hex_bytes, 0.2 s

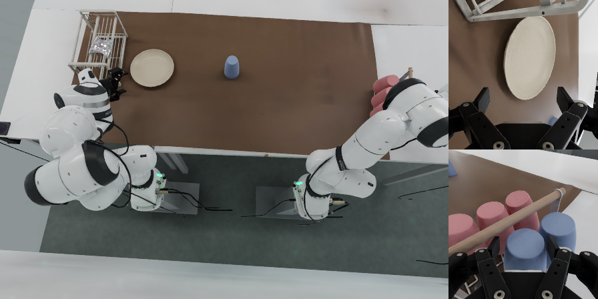R 848 1012 558, -54 47 69, 79 1 61, 70. L -454 1043 654, 38 65 65, 32 -76 57, 87. Camera 1168, 0 95 30, 100 0 0

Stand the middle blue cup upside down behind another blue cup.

80180083E800800800340800800800800800800001
